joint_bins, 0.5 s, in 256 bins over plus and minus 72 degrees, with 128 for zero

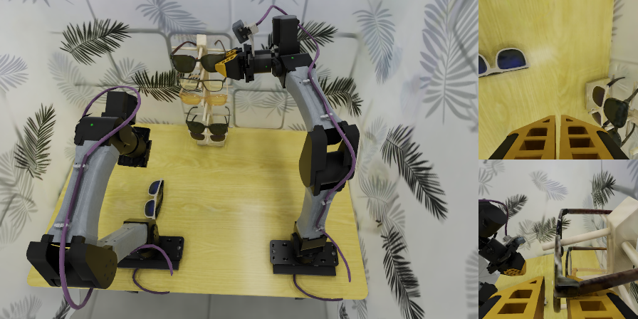R joints 13 105 102 -22 -79 -10, 383 24 385, -5 100 -8, 96 3 -26, 13. L joints 0 59 65 -73 -2 -85, 215 234 218, 39 3 -92, 92 -10 39, 0. Camera -195 -49 871, 52 2 -86, 4 -100 0

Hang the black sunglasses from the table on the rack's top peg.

127 128 127 129 128 128 59 128 128 128 128 128 128 0
